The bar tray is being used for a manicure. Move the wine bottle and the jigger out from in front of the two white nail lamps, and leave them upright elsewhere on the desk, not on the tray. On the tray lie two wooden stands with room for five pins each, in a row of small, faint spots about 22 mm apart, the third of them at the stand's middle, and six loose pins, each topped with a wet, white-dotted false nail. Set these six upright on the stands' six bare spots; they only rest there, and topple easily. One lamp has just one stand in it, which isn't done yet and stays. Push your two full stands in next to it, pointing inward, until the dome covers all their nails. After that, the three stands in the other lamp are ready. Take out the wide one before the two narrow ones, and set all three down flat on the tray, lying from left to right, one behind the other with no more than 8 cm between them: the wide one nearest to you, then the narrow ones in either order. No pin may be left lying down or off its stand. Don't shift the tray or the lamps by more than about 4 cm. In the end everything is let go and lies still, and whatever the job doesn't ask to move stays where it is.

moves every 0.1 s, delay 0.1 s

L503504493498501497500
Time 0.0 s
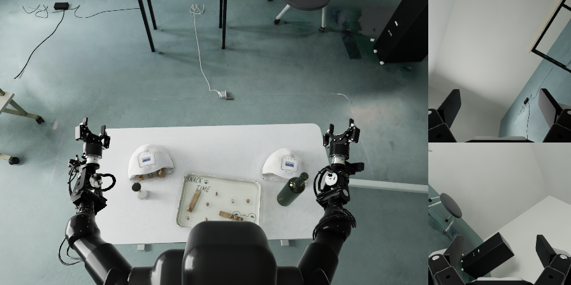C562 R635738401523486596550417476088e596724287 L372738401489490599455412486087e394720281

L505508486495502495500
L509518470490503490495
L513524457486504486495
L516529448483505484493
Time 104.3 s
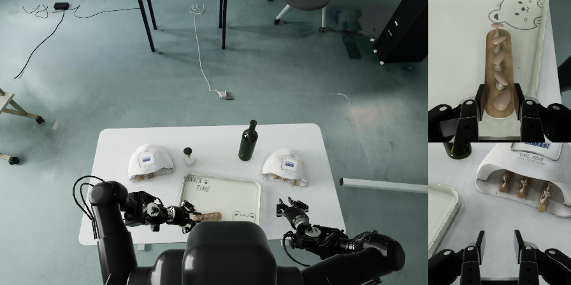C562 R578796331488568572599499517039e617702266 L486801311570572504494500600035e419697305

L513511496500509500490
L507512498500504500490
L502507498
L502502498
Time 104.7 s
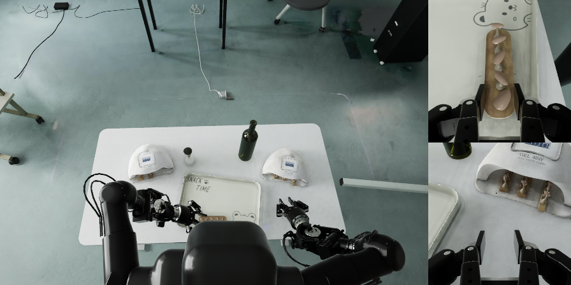C562 R578796331488568572599499517039e617702266 L489805310569572499502500600035e424700307

hold
hold
L502499499
L502499499
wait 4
L500503500
L500506500
L500508500
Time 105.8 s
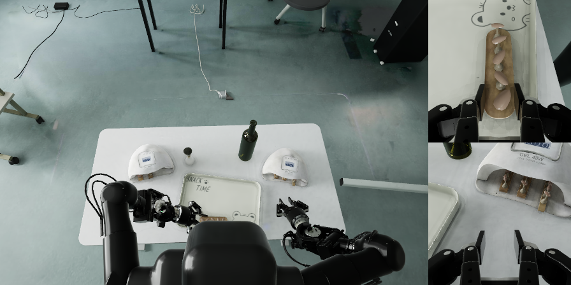C562 R578796331488568572599499517039e617702266 L490806309570572499502500600035e424701307

L500508500
L500505499
L500502499
L500501500500500500514
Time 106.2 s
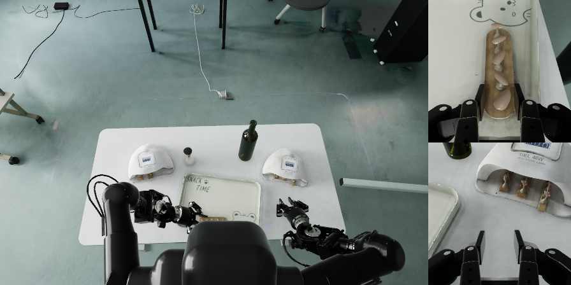C562 R578796331488568572599499517039e617702266 L490808309570572498502500600035e425703307

L500501500500500500510
L499501500500500500507
hold
hold
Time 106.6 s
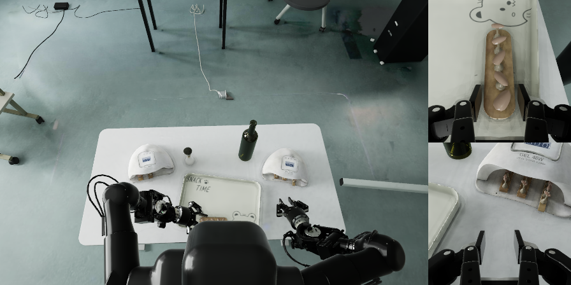C562 R578796331488568572599499517039e617702266 L490808309570572498502500600044e424703307

hold
L493494500
L488488501
L476479504500497500500
L468473506500495500500
L465481515501486501500
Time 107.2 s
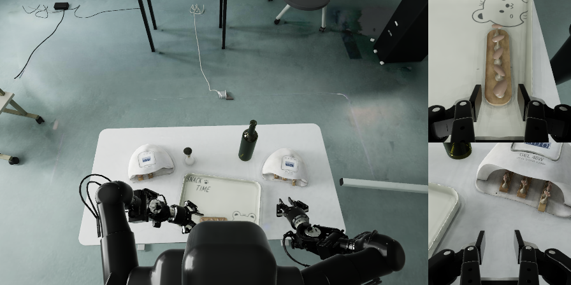C562 R578796331488568572599499517039e617702266 L482801309570572499500501600044e419697305

L466491523501478500500
L464499525500474500500
L463502526500472500500
L463502525499471500500
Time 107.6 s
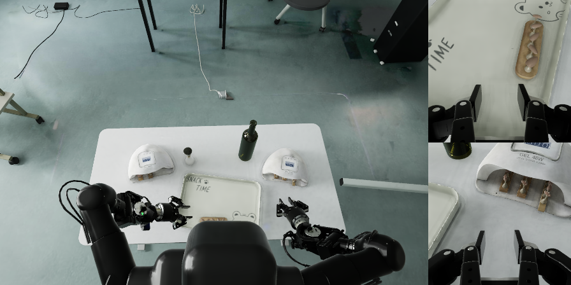C562 R578796331488568572599499517039e617702266 L470799319567572521471499596044e410693301

L463502525499471500500e475504483
L464501526500471500494e478505484
L462503525500470500494
L463503524500471500495
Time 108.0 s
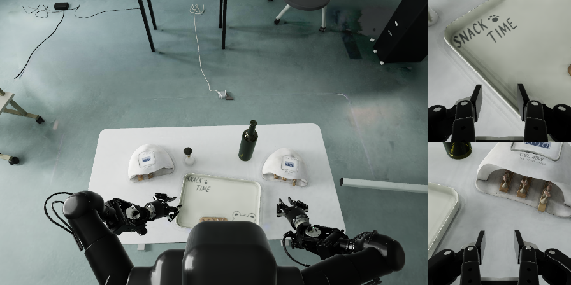C562 R578796331488568572599499517039e617702266 L454800332550572549430499572040e401695295

L464502524499472500500
L465502524499472500500
L465502524500472500500
L465503523500472500500
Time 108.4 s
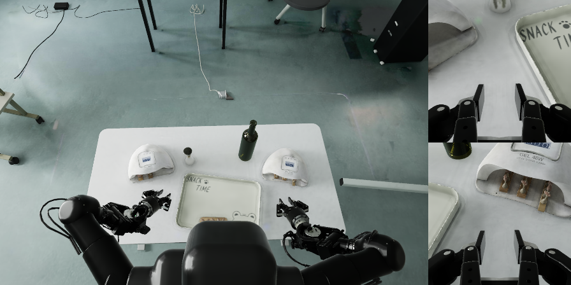C562 R578796331488568572599499517039e617702266 L442801341529572563409500542038e399697293

L464503524500472500500
L471502520500476500495
L476502517500480500495
L485502512500486500500
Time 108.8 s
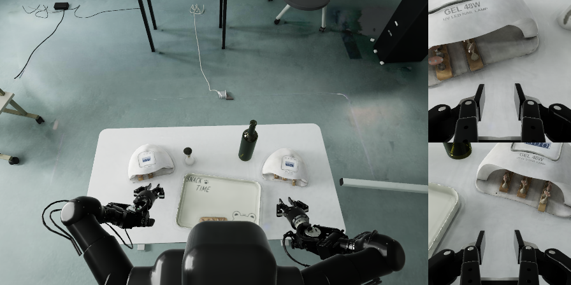C562 R578796331488568572599499517039e617702266 L428801351503572570400500505035e399700293

L491502507500492500500
L496501503500496500500
L498500501
hold
